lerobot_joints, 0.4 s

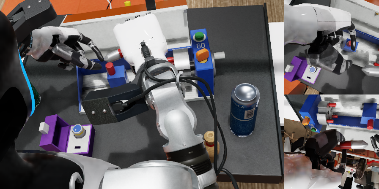R joints -18 -12 9 -26 -76 -5 38, 361 -28 193, 49 30 -82, 74 36 57, 18, tips 11 87 182, 0 120 181, -11 83 117, -28 85 117, -46 87 119. L joints -62 49 -41 3 -36 57 -23, 359 38 157, -16 -77 -62, -92 -12 38, 27, tips 6 -81 184, -4 -126 180, -16 -83 118, -33 -83 117, -51 -87 118. Camera -117 -199 740, 55 19 -81, 11 -98 -16
{"right_j1.pos": -18.2, "right_j2.pos": -11.5, "right_j3.pos": 8.9, "right_j4.pos": -26.3, "right_j5.pos": -76.3, "right_j6.pos": -5.3, "right_j7.pos": 37.6, "right_grip.pos": 18, "right_thumb_x.pos": 10.5, "right_thumb_y.pos": 86.9, "right_thumb_z.pos": 181.7, "right_index_x.pos": -0.2, "right_index_y.pos": 120.3, "right_index_z.pos": 180.9, "right_middle_x.pos": -10.7, "right_middle_y.pos": 82.5, "right_middle_z.pos": 116.6, "right_ring_x.pos": -28.0, "right_ring_y.pos": 84.6, "right_ring_z.pos": 116.9, "right_little_x.pos": -46.0, "right_little_y.pos": 87.2, "right_little_z.pos": 119.1, "left_j1.pos": -62.2, "left_j2.pos": 49.3, "left_j3.pos": -41.3, "left_j4.pos": 2.9, "left_j5.pos": -36.0, "left_j6.pos": 56.6, "left_j7.pos": -22.8, "left_grip.pos": 28, "left_thumb_x.pos": 5.9, "left_thumb_y.pos": -81.2, "left_thumb_z.pos": 183.5, "left_index_x.pos": -4.1, "left_index_y.pos": -125.8, "left_index_z.pos": 180.2, "left_middle_x.pos": -15.6, "left_middle_y.pos": -83.4, "left_middle_z.pos": 117.7, "left_ring_x.pos": -33.0, "left_ring_y.pos": -83.3, "left_ring_z.pos": 116.9, "left_little_x.pos": -50.8, "left_little_y.pos": -87.1, "left_little_z.pos": 117.9}

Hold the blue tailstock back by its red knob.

{"right_j1.pos": -9.5, "right_j2.pos": -6.9, "right_j3.pos": 11.0, "right_j4.pos": -10.5, "right_j5.pos": -84.6, "right_j6.pos": -2.5, "right_j7.pos": 8.3, "right_grip.pos": 0, "right_thumb_x.pos": 10.5, "right_thumb_y.pos": 86.7, "right_thumb_z.pos": 181.7, "right_index_x.pos": -0.2, "right_index_y.pos": 120.3, "right_index_z.pos": 180.9, "right_middle_x.pos": -10.7, "right_middle_y.pos": 82.6, "right_middle_z.pos": 116.5, "right_ring_x.pos": -28.0, "right_ring_y.pos": 84.6, "right_ring_z.pos": 116.9, "right_little_x.pos": -46.0, "right_little_y.pos": 87.2, "right_little_z.pos": 119.1, "left_j1.pos": -58.1, "left_j2.pos": 49.9, "left_j3.pos": -43.1, "left_j4.pos": -3.1, "left_j5.pos": -29.9, "left_j6.pos": 52.2, "left_j7.pos": -14.1, "left_grip.pos": 35, "left_thumb_x.pos": 5.9, "left_thumb_y.pos": -81.9, "left_thumb_z.pos": 183.3, "left_index_x.pos": -4.1, "left_index_y.pos": -125.1, "left_index_z.pos": 180.0, "left_middle_x.pos": -15.6, "left_middle_y.pos": -83.4, "left_middle_z.pos": 117.7, "left_ring_x.pos": -33.0, "left_ring_y.pos": -83.3, "left_ring_z.pos": 116.8, "left_little_x.pos": -50.8, "left_little_y.pos": -87.1, "left_little_z.pos": 117.9}
